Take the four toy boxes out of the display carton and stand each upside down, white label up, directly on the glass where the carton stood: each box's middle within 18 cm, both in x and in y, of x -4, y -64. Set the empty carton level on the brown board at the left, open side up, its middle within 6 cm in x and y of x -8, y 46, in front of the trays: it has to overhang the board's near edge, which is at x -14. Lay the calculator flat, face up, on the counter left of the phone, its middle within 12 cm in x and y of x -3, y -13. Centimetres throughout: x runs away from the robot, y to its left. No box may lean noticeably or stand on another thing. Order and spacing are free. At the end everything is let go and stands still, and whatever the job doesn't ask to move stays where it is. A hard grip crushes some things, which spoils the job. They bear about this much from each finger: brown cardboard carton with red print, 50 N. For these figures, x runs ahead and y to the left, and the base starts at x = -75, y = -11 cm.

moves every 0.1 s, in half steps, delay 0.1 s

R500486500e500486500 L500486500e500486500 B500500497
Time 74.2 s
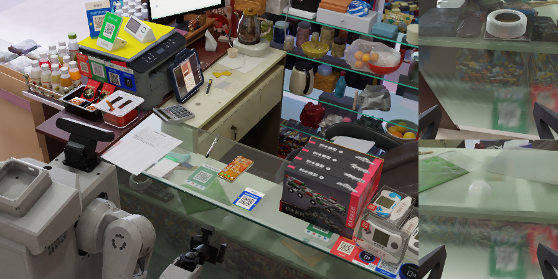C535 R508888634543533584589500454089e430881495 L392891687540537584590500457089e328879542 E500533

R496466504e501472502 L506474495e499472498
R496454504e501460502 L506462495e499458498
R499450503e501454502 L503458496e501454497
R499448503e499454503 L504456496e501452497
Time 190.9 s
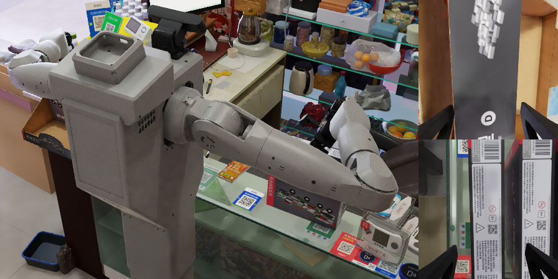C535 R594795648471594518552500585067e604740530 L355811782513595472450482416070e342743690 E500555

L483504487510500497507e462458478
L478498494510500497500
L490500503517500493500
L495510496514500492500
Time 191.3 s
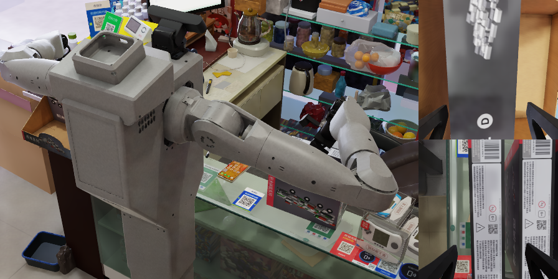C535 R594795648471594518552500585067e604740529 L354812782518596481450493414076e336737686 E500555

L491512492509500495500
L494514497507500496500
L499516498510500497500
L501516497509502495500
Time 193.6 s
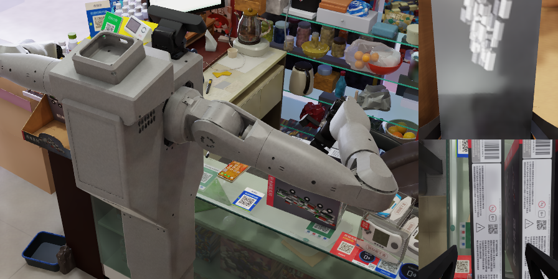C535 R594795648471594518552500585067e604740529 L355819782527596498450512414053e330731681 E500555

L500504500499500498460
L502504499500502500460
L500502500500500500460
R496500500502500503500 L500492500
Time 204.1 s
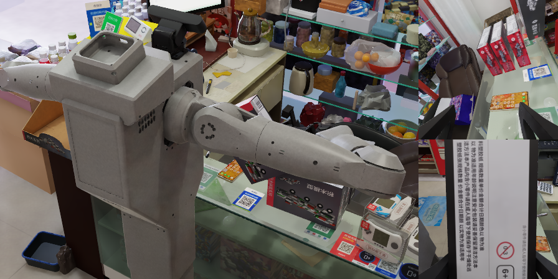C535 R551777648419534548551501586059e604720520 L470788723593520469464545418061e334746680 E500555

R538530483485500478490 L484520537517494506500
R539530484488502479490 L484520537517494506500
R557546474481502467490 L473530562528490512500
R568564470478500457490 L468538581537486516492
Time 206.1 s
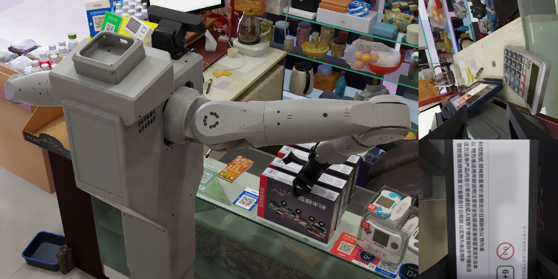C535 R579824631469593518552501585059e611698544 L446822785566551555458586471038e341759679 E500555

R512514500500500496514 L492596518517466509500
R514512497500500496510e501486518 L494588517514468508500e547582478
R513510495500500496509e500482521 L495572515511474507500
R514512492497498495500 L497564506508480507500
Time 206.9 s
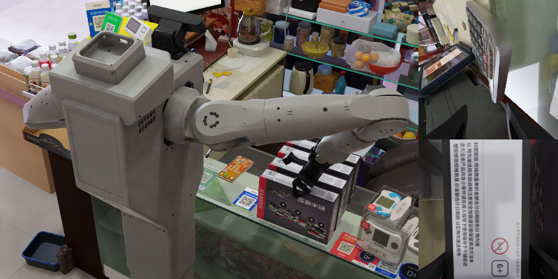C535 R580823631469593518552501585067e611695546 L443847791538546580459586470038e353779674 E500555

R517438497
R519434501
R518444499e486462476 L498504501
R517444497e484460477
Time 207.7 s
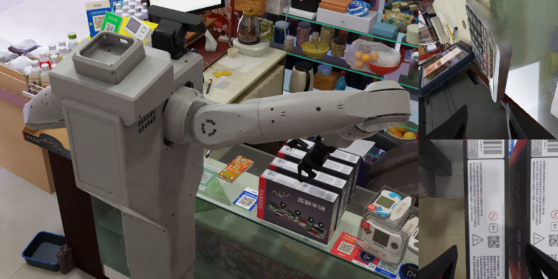C535 R582804630469593518552500585067e607684537 L442846791538545580459587471038e353779674 E500555

R516456496
R514466492
R514474501
R511492496
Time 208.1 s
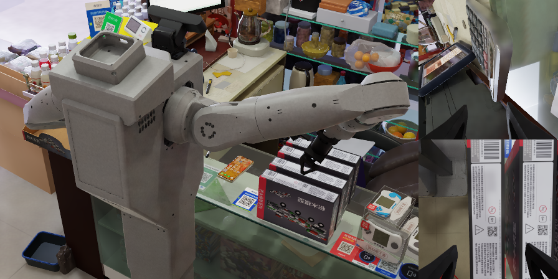C535 R584796631470594519552500585067e605678536 L442846791538545581459587471038e353779674 E500555

R508502493
R507508492
R508508493
R507508492
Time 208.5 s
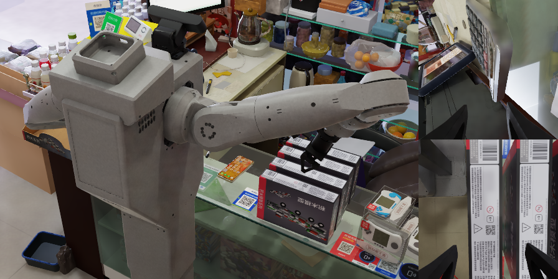C535 R584795630470594519552500586067e604676535 L442846791538545581459587471038e353779674 E500555

R508508493
R506506494
R505504497
R503504498
R502504499
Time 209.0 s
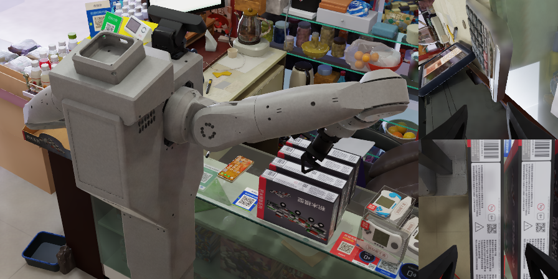C535 R584796630470594518552500585067e604676536 L442846791538545581459587471038e354779674 E500555

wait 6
L500508504
L499512510
L499522523
L503532530
L506538538499498498500
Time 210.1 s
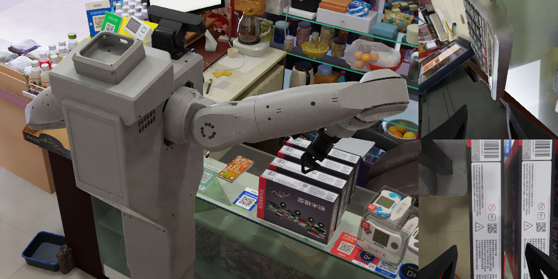C535 R584796630470594518552500585067e604676536 L441848796537545581459587471038e356780675 E500555

L507542537
L514536533500498500500
L519528529
L527518524
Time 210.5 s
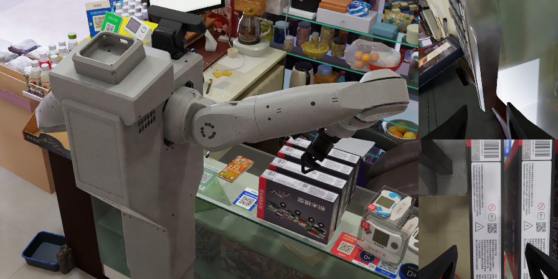C535 R584796630470594518552500585067e604676536 L441855803536545582459586470038e364785678 E500555

L531512522
L531510519
L531510517
L524508509
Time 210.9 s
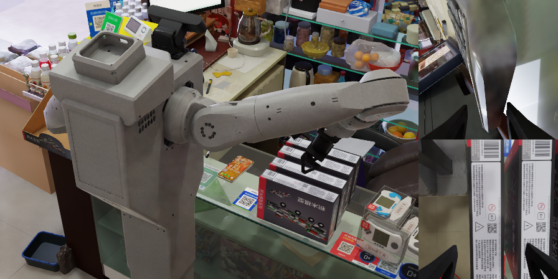C535 R584796630470594518552500585067e604676536 L446857808536545582460587471038e371787680 E500555

L517508506
L510506501
L504504500
L503504498
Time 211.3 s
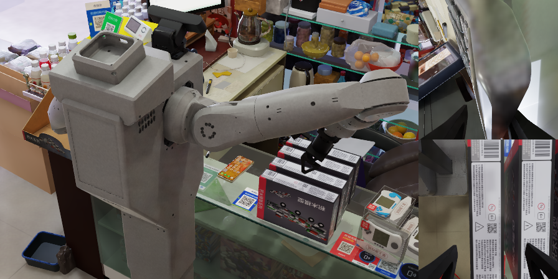C535 R584796630470594518552500585067e604676536 L448857809536545582460587470038e374788681 E500555

L503506498
L503504498
L503504498
L502504496
L503504498
L502504499
L501504497
L502504499
L498504501
L500504500
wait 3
L500502500500500500462
L500502500500500500462
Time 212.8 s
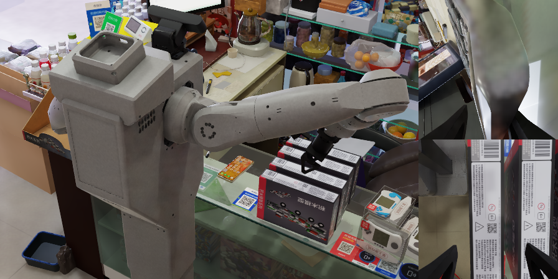C535 R584796630470594518552500585067e604676536 L448858808536545582460587470024e374788681 E500555

L498502501502500499477
L498502501500498500479
L499504498500498500479
L500504500499500498479
L497498499
L498492497501500497490
L497476495504500495490
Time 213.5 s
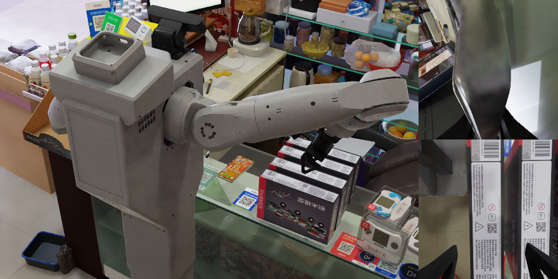C535 R584796630470594518552500585067e604676536 L449857808537544582460587471022e373788681 E500555

L495462491505500493490
L490444487508500491490
L490436483511498491490
L499446454509500492490
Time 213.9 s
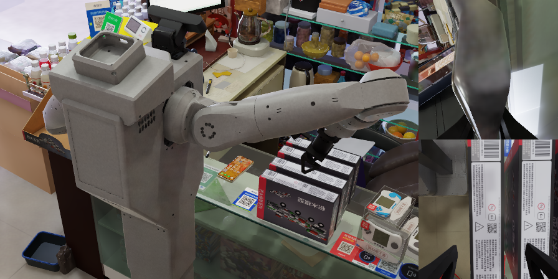C535 R584796630470594518552500585067e604676536 L449851804539541582464589473022e368787678 E500555

L508464429506500494490
L518484398
L518498382
L522498373
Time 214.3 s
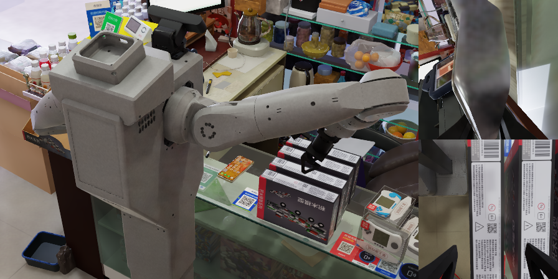C535 R584796630470594518552500585067e604676536 L452844787539537584466591476022e357784672 E500555

L520496373
L521496375
L524496376
L524494376
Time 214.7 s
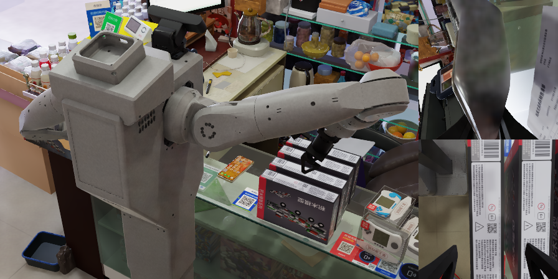C535 R584796630470594518552500585067e604676536 L455844765539538584467591475022e350783664 E500555

L524494376
L524492376e479514443
L524492376e484520435
L524494373
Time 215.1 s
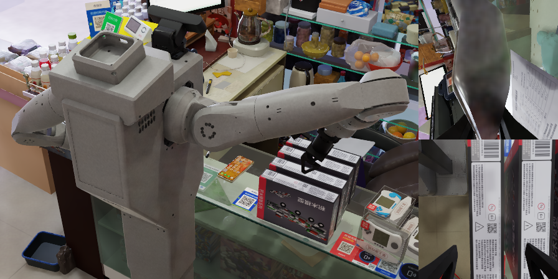C535 R584796630470594518552500585067e604676536 L460842740539537585466591476022e345784655 E500555

L529498366
L527498378
L526498388e504532417
L523510411e511540406
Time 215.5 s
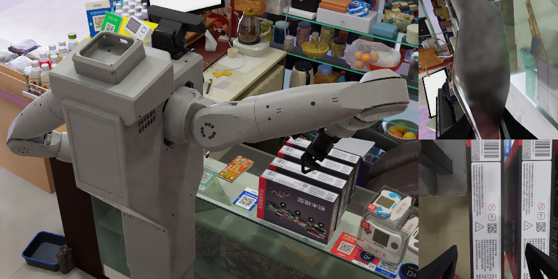C535 R584796630470594518552500585067e604676536 L464844718540538584466590475022e344787646 E500555

L521522419e519542404
L518552427
L513560451496500500490
L509554476498500504490e530534435
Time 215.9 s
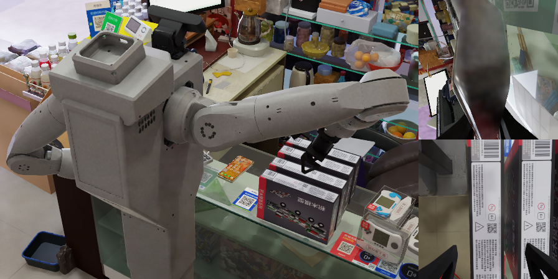C535 R584796630470594518552500585067e604676536 L468849703540538583467591474022e347793631 E500555

L505544493e532532431
L506532494499498503490
L506540483493500504490
L504520495e517516458
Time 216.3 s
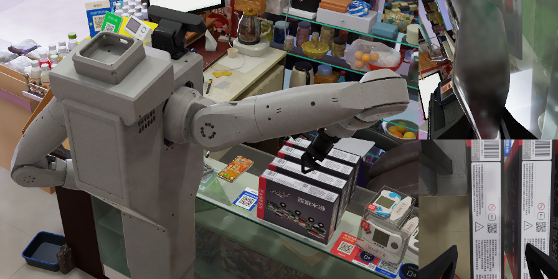C535 R584796630470594518552500585067e604676536 L470858700538541583464589473022e353798621 E500555

L499514503499500503490e520518450
L496510498498496501514
L504506484496500500509
L501506490495502503515e508506470
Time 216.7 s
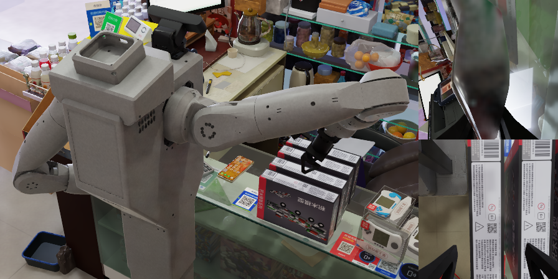C535 R584796630470594518552500585067e604676536 L469859702537542583463588472030e355800616 E500555

L498498501497500506507e510508469
L492500493496498505505
L491498484
L478494478e490490458
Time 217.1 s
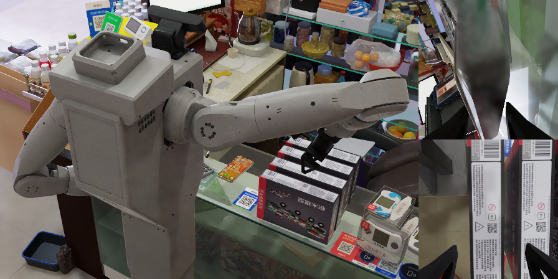C535 R584796630470594518552500585067e604676536 L469858702536544582460587470036e356800612 E500555

L464496472e483484445
L461488467
L468476468
L479446480
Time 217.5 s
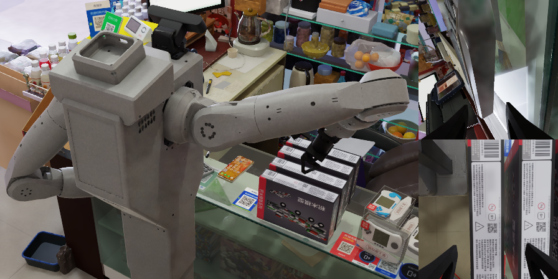C535 R584796630470594518552500585067e604676535 L464855698536545582460587470037e353797605 E500555

L487428489e478480473
L493420500e488486470
L496428498
L500458488
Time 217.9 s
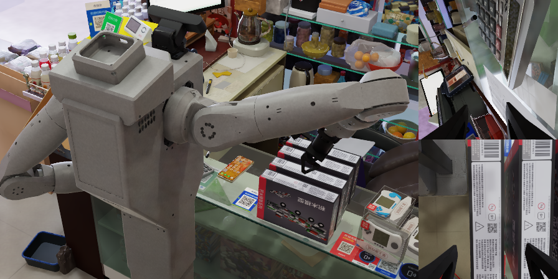C535 R584796630470594518552500585067e604676535 L461841697536544583460587471037e348793602 E500555

L499472494
L497488499e502502480
Le506504478
L497506495
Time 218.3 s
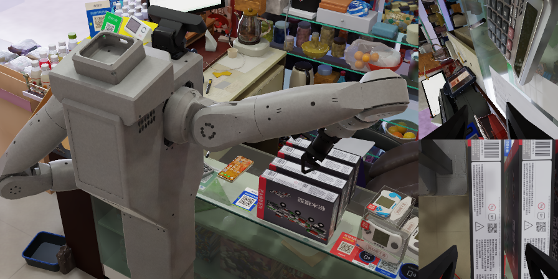C535 R584796630470594518552500585067e604676535 L461836696537544582460587471037e347792601 E500555

L500504496
L499504498
hold
hold
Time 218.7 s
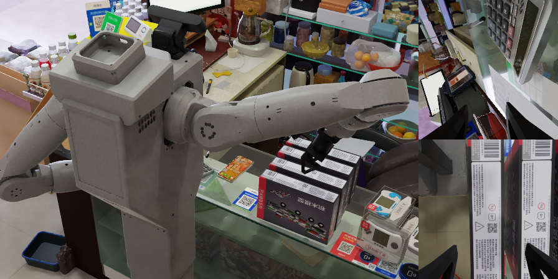C535 R584796630470594518552500585067e604676535 L461836696536544582460587471037e348792599 E500555

hold
hold
hold
hold
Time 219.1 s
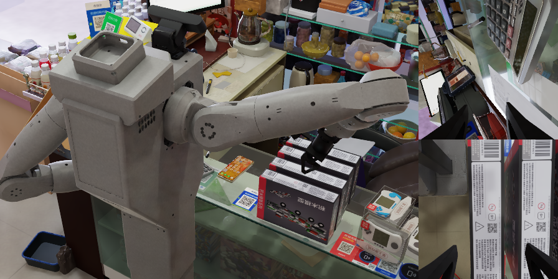C535 R584796630470594518552500585067e604676535 L461836696536545582460587470037e348792599 E500555

hold
hold
hold
hold
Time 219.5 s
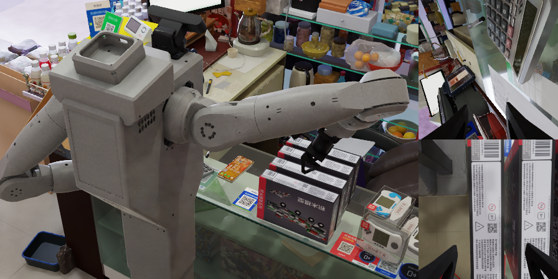C535 R584796630470594518552500585067e604676535 L461836696536545582460587470037e348792599 E500555

hold
hold
hold
hold
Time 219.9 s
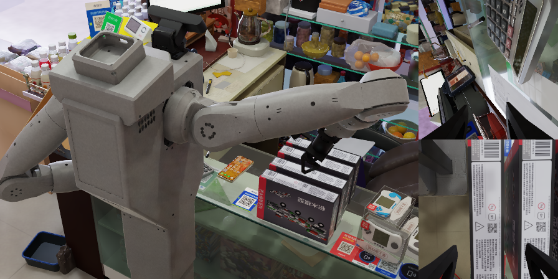C535 R584796630470594518552500585067e604676535 L461836696536545582460587470037e348792599 E500555

done
